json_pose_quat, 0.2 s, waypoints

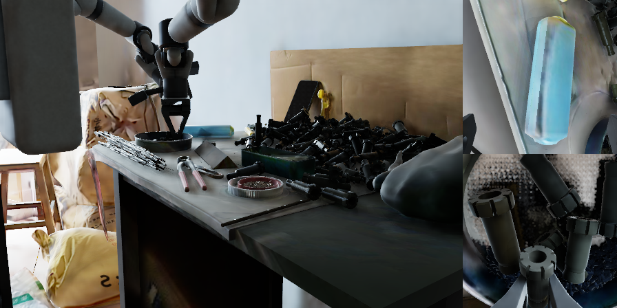R 337 202 35, 0 0 -100, 48 87 0, 13. L 471 383 88, 30 -68 -67, -34 -73 59, 89. Camera -178 -750 210, 57 80 -20, 82 -58 0
{"right": {"position": [0.337, 0.202, 0.035], "rotation": [0.002, 0.250, 0.968, 0.000], "gripper": 0.013}, "left": {"position": [0.471, 0.383, 0.088], "rotation": [0.350, 0.907, -0.106, 0.209], "gripper": 0.089}}

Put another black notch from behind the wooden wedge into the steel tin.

{"right": {"position": [0.335, 0.204, 0.029], "rotation": [0.008, 0.247, 0.969, 0.000], "gripper": 0.000}}
